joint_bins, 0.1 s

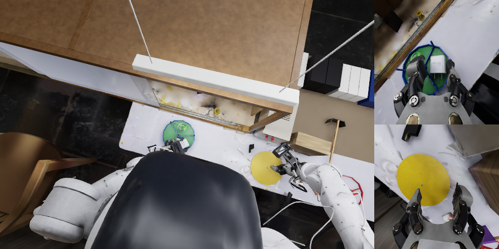R joints -49 -2 16 -94 -30 -32 26, 288 -428 21, 15 32 -93, 74 -66 -11, 80. L joints 110 -60 -52 -111 102 1 -10, 253 41 38, 66 -58 -48, -74 -63 -26, 48. Camera 183 0 1027, 17 4 -98, 25 -97 0

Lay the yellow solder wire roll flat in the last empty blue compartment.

128 128 128 128 128 128 128 170 131 130 128 117 129 128 121 100
